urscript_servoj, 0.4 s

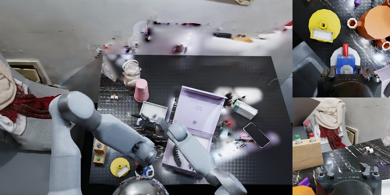R joints -40 67 -19 75 23 -9 -33, 537 91 63, 36 85 -38, 92 -40 -2, 74. L joints -36 -82 109 -112 126 -34 -21, 279 -5 51, -3 -4 -100, 78 -63 0, 48. Camera -31 -5 1344, 49 0 -87, 3 -100 1
servoj([-0.6914, 1.1754, -0.3310, 1.3088, 0.3995, -0.1646, -0.5755]) # right
rq_move(69) # right
servoj([-0.6363, -1.4309, 1.8937, -1.9558, 2.1930, -0.5943, -0.3695]) # left
rq_move(135) # left

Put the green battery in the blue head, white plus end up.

rq_move(66) # right
servoj([-0.6305, -1.4293, 1.8943, -1.9590, 2.1945, -0.5998, -0.3567]) # left
rq_move(67) # left
